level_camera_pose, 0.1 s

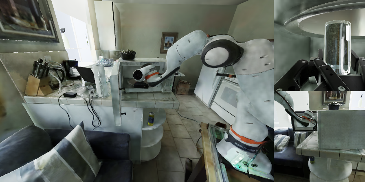R 63 283 946, 16 35 92, -99 1 16, 48. Camera 727, 1 42 91, 100 -1 0
R516571487516535592401501516048

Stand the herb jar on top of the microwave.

R516571486516535592401501517007
